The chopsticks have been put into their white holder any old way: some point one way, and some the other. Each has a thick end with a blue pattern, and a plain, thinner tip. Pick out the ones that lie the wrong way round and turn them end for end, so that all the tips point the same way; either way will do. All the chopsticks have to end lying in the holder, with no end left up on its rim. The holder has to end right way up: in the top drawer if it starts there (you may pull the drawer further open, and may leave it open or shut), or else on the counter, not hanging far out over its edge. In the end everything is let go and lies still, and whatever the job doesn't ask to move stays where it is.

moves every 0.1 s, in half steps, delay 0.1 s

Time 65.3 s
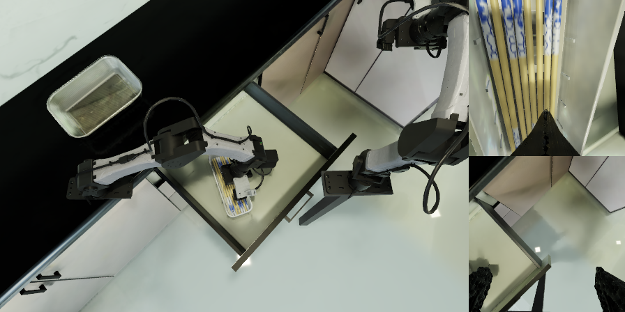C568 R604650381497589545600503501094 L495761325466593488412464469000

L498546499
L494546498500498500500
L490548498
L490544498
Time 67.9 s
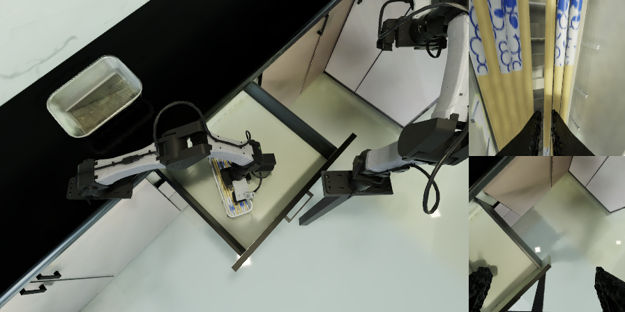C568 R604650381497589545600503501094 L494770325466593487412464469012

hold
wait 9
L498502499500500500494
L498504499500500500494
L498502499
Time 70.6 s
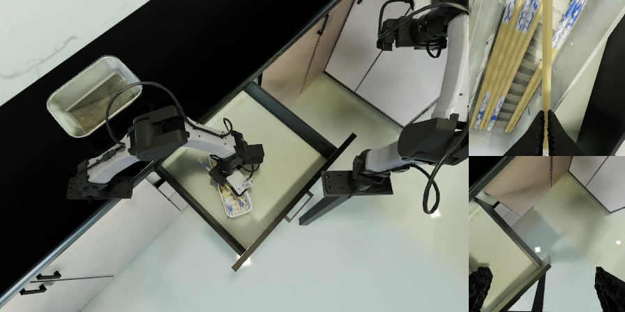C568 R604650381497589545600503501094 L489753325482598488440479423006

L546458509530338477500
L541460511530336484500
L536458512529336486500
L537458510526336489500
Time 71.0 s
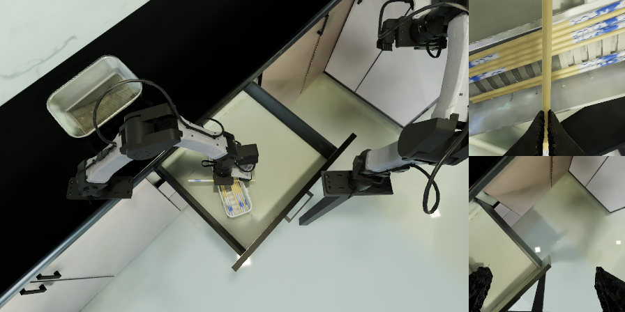C568 R604650381497589545600503501094 L488753326491599492511493401006

L535456509521336489500
L539456511520334486500
L539456511520334486500
L539460511518334486500
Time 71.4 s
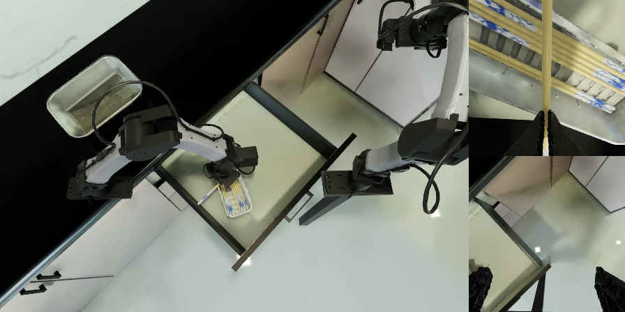C568 R604650381497589545600503501094 L487753325491599494578503438006

L537464510518334488500
L533466509518358488500
L531470510515380489500
L529468509513422488500
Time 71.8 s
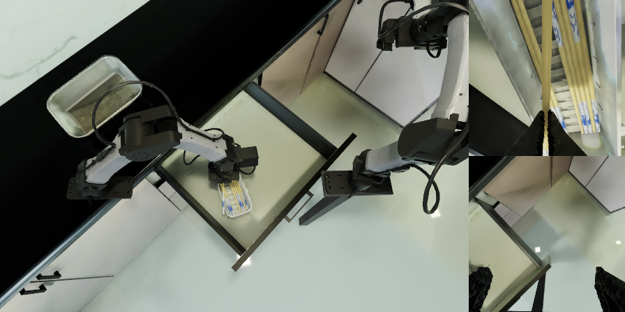C568 R604650381497589545600503501094 L488753324492600494599508508006

L527468508513454488500
L527468508511478487500
L525468508511490487500
L525468508511496487500
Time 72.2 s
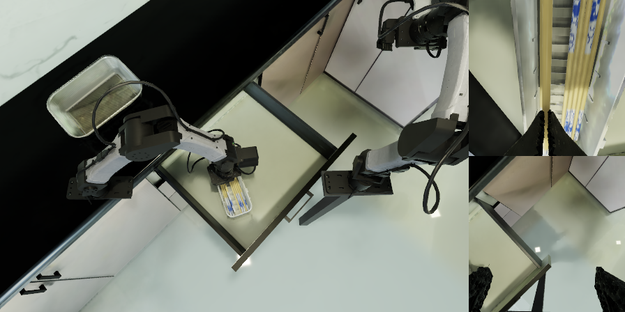C568 R604650381497589545600503501094 L488753323493600495594508533006

L525468508511498487500
L522468509511500487500
L521472508508500490500
L512484507505500493500
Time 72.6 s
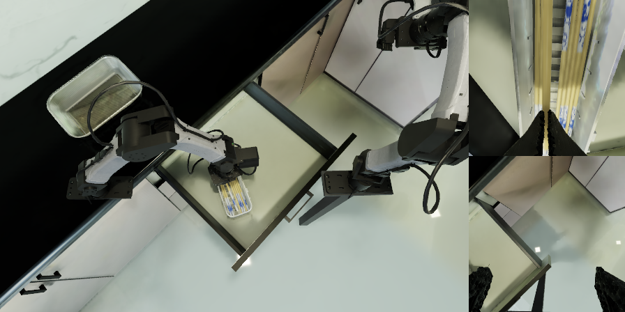C568 R604650381497589545600503501094 L490750324497600498594504535006

L503498503
hold
L497504501
L498502499
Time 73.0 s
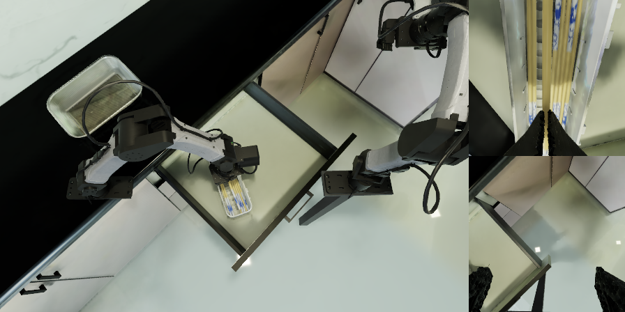C568 R604650381497589545600503501094 L492749324499600500594501535006

L498502499
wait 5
L504526495
L510552491499502497500
L510574491
L502594490
L493594491
L490582492499500504500
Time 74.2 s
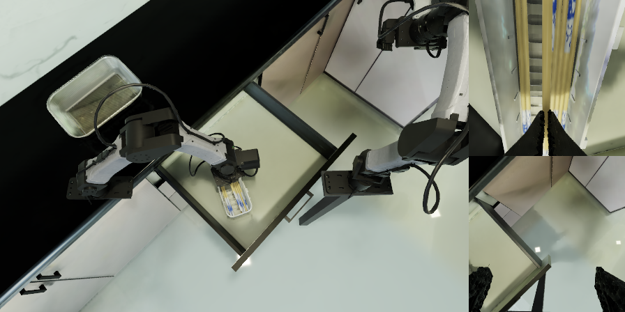C568 R604650381497589545600503501094 L493756324501600500594499535006

L492568493
L490558492498500506500
L490548494
L491540495
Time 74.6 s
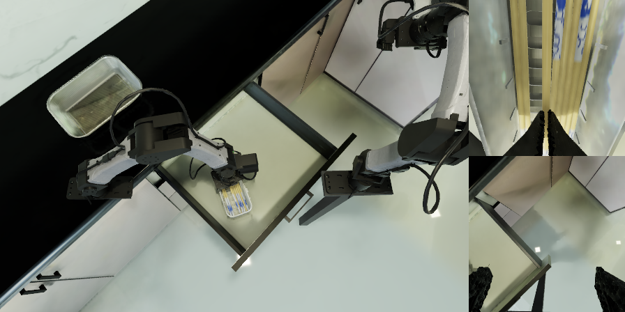C568 R604650381497589545600503501094 L492764324500600500594500535006

L496532494
L496530494
L494528493
L493528495
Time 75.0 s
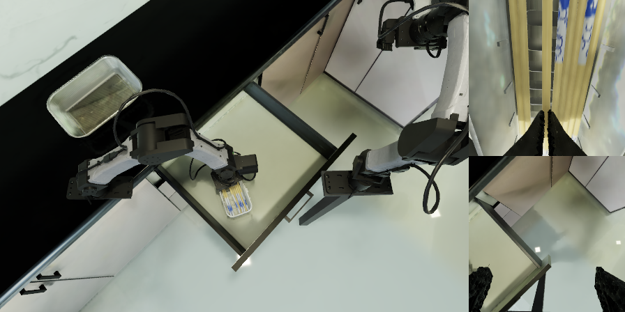C568 R604650381497589545600503501094 L492765324500600500594500535006

L491526495
L491526495
L491526495
L493522495
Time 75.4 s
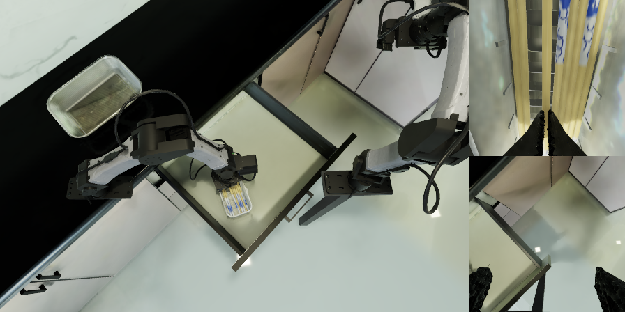C568 R604650381497589545600503501094 L491766324500600500594501535006

L500510496
L508500497
L511496498
L507498498
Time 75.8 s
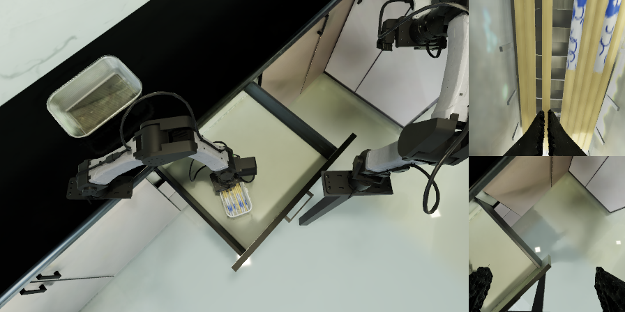C568 R604650381497589545600503501094 L490769323498600499594502535006

hold
hold
hold
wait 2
L498498499499500502514
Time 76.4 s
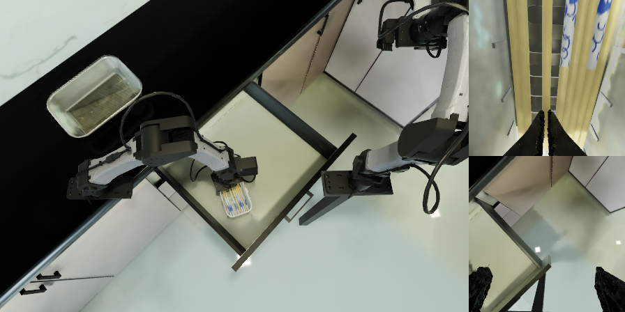C568 R604650381497589545600503502094 L491768323499600500594501535006

L498498499499500502507
L498470499
L496444499
L497414501503500499500
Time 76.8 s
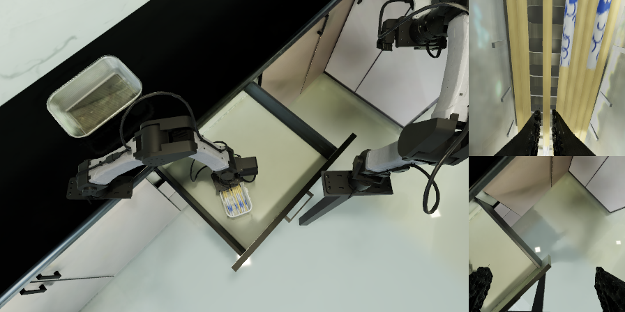C568 R604650381497589545600503502094 L491768323498600500594502535013

L504384501504500491500
L513392505509500476500
L511418504513500466500
L514450508518500460500
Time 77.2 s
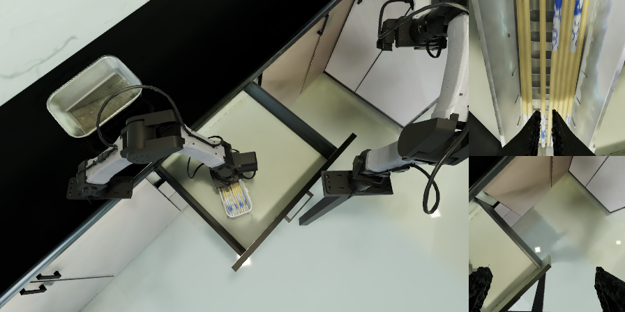C568 R604650381497589545600503502094 L492756323504600500594496535013

L527464515523500451500
L540464520521498457500
L550458521516498463500
L552456522513498471500
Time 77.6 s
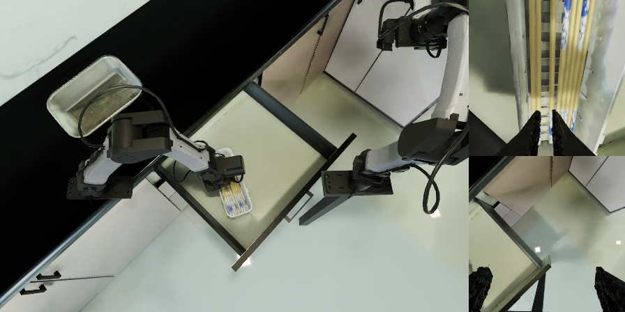C568 R604650381497589545600503502094 L489756322516599505593484534013

L538460519511498478500
L526462516510498485500
L519466516509498488500
L516470513506498490500
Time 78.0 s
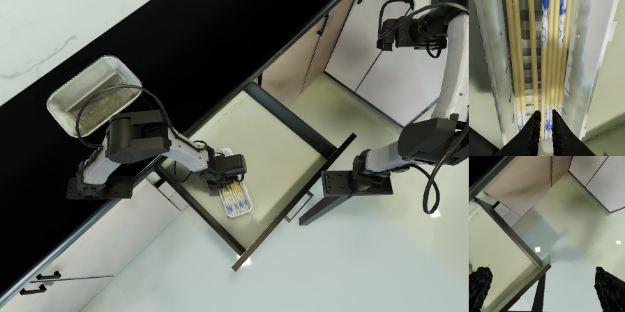C568 R604650381497589545600503502094 L493754323522597508591476534013

L510482508505500493500
L500496504
L497504503
L497504501
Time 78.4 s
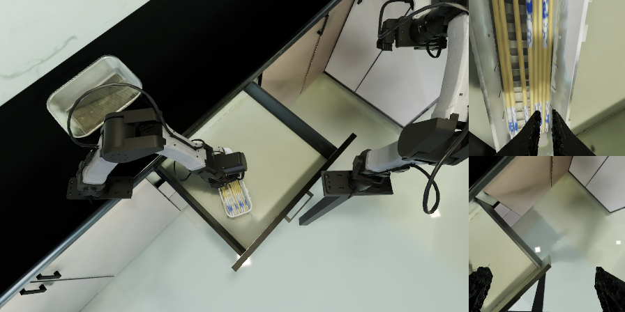C568 R604650381497589545600503502094 L495751324526596511590472533013

hold
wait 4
L504532500501502498487
L509554499501504496487
L509572499501504496500
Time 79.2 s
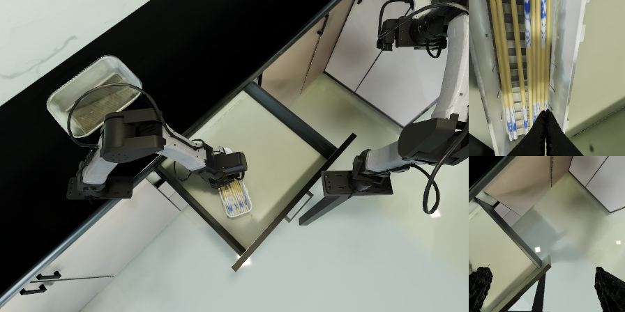C568 R604650381497589545600503502094 L496751324528595511589470533001

L500570500
L498560499
L500548500
L498548499501504498500
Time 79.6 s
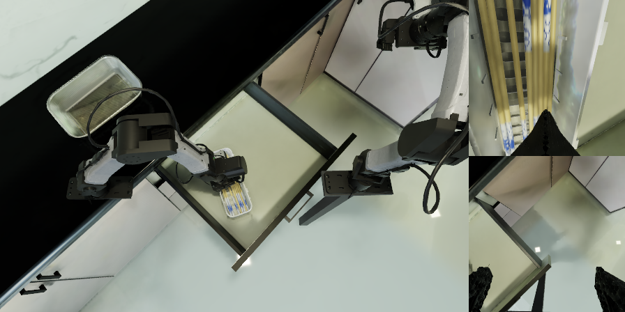C568 R604650381497589545600503502094 L496759324529595511589469533000

L494550498
L493544497
L488540498
L482538497500504506500
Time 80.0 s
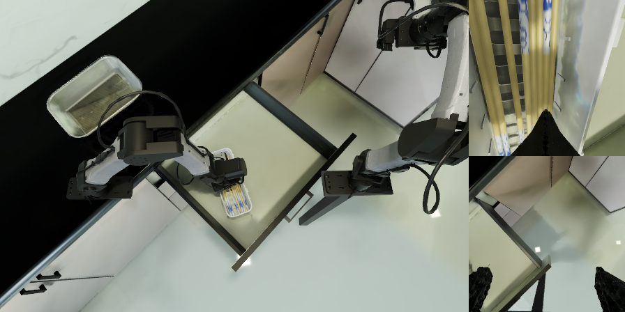C568 R604650381497589545600503502094 L497763325531594511588467533000

L478540496501504509500
L474544494500504511500
L475540497501504509500
L480534497501504509500
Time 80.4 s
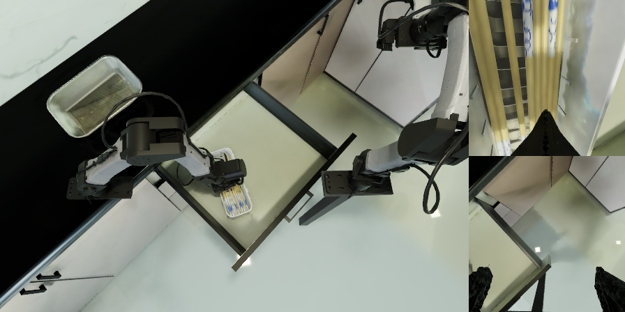C568 R604650381497589545600503502094 L496765324531595511589468533000

L484526498500504506500
L484526498500504506500
L484526498500504506500
L484526496500504506500
L484522496500502506500
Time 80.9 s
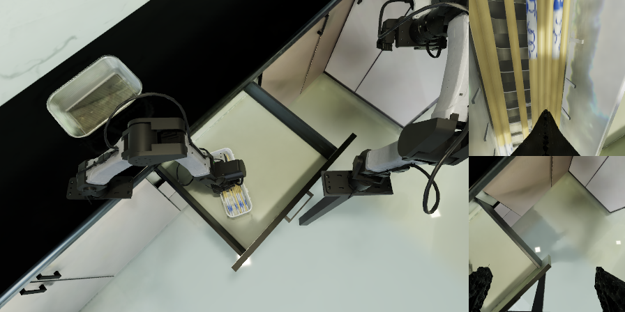C568 R604650381497589545600503502094 L496766324530595511589468532000

L490514498
L498504499
hold
hold
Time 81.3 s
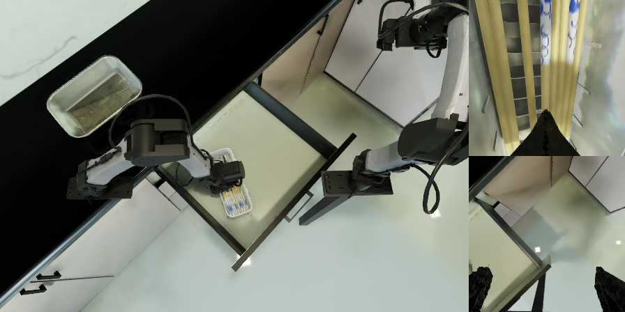C568 R604650381497589545600503502094 L494769324528595511590470532000

L500500500500500500514
L500500500500500500513
L500500500500500500510
hold
hold
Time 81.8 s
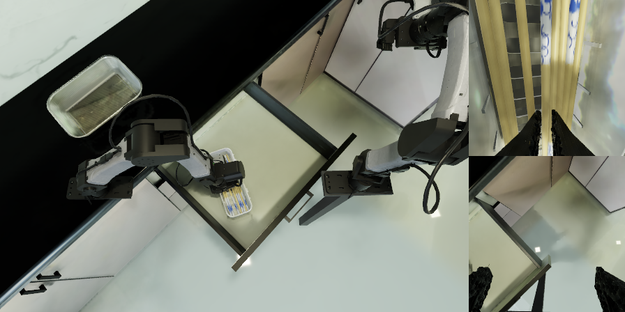C568 R604650381497589545600503502094 L494769324528595511590470531012

hold
L500506500
L500512500
L500512500
L504506501
L504504500
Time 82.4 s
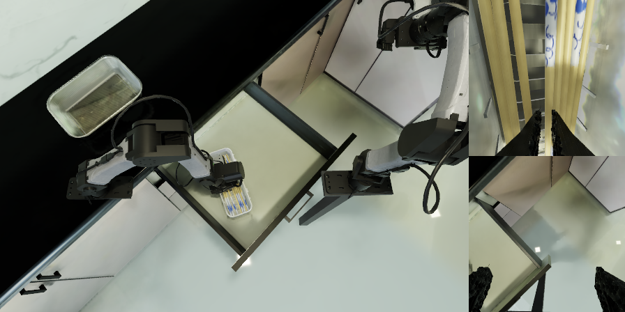C568 R604650381497589545600503502094 L494770324527596511590471532012

L504502500
L504502501
L504502501
L504502500
L503502499
L502502501
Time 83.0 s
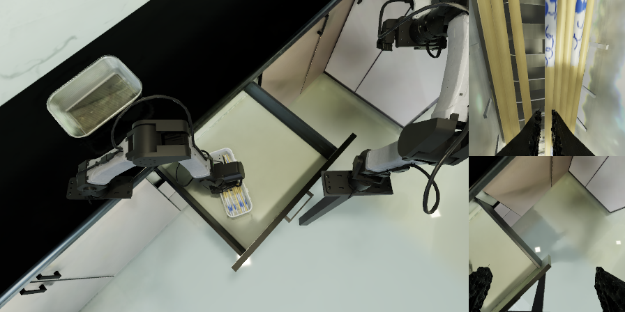C568 R604650381497589545600503502094 L494770324528595511590470531012

hold
hold
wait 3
L498502499499500502494
L498504499499500502494
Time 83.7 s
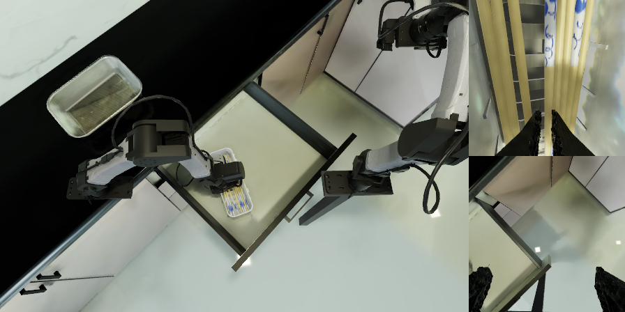C568 R604650381497589545600503502094 L494770324529595511590470531011

L494504498
L493504497
L491492496
L488482498
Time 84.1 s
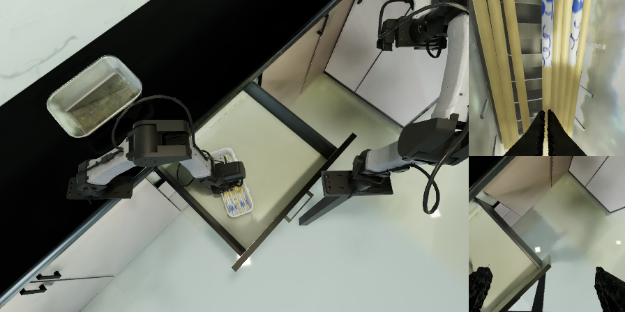C568 R604650381497589545600503502094 L495770324529595511590469531006

L488448498
L486416497498500506500
L488388498
L503366499
L503382497498522506500
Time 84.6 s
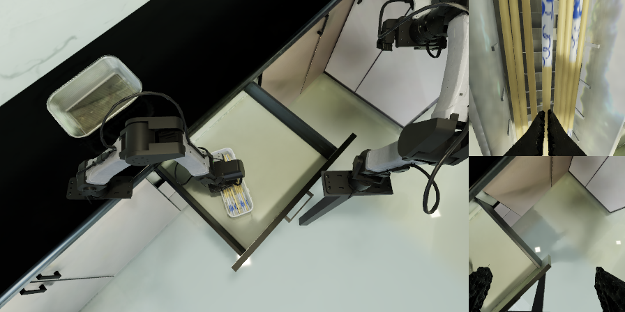C568 R604650381497589545600503502094 L493763324526596511591472531006

L491408496497542518500
L483438494493582534500
L483446494492610542500
L489454496496634537500
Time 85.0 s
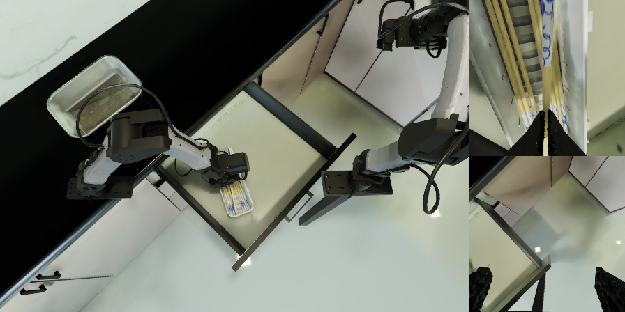C568 R604650381497589545600503502094 L495752324520598506598480509006

L479474492500648532500
L463492486504658534500
L464492488506660530500
L478484491505662521500
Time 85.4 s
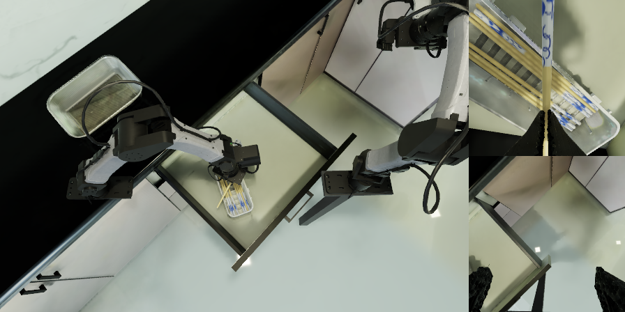C568 R604650381497589545600503502094 L497749326507600500583494444005

L486478492505664515500
L489478496503664510500
L491482496502666505500
L493484497503666503500
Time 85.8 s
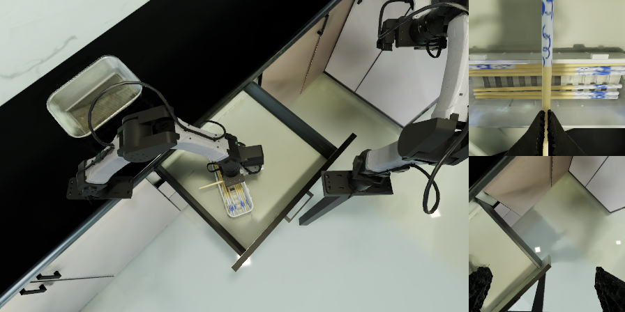C568 R604650381497589545600503502094 L497749326500600499520499402005

L497484497502668501500
L497488497502668501500
L497492497502668501500
L495496496501644503500
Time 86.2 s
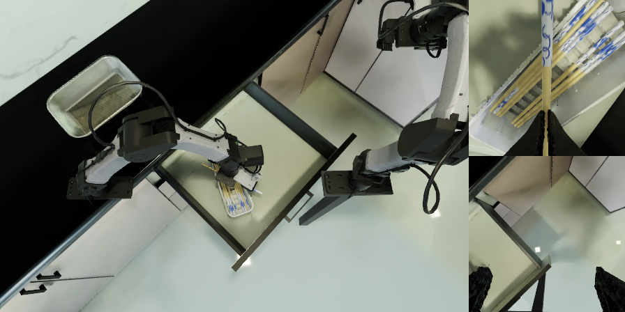C568 R604650381497589545600503502094 L498749326500600500444500417005

L493496495499622502500
L496492494500580500500
L500488494500548500500
L500486494500524500500
